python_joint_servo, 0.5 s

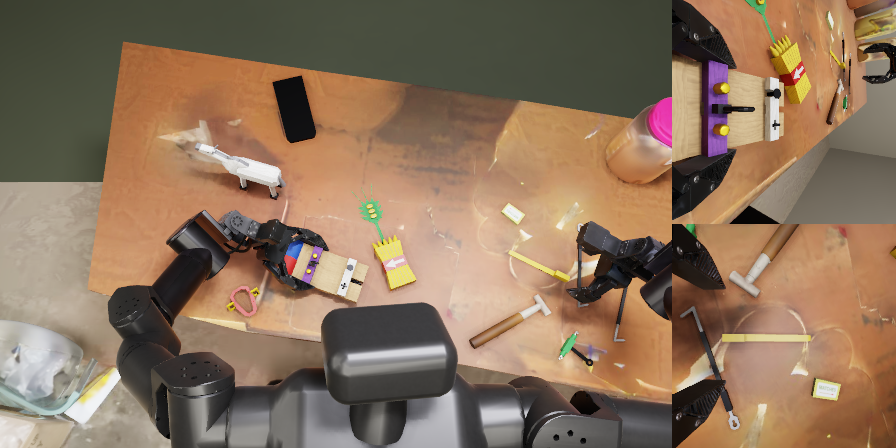R joints -121 -98 147 -97 -23 17 51, 316 -510 71, 12 22 -97, 88 -47 0, 101. L joints -35 38 -61 -61 20 -26 -71, 338 76 25, -30 -81 -51, -94 35 0, 92. Camera 13 58 1315, 32 -1 -95, -1 -100 1
right.servo_j([-2.113, -1.704, 2.566, -1.697, -0.399, 0.292, 0.887])
right.gripper.move(0.101)
left.servo_j([-0.607, 0.657, -1.069, -1.073, 0.353, -0.460, -1.242])
left.gripper.move(0.092)

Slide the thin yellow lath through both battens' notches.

right.servo_j([-2.113, -1.696, 2.574, -1.659, -0.403, 0.257, 0.892])
left.gripper.move(0.051)
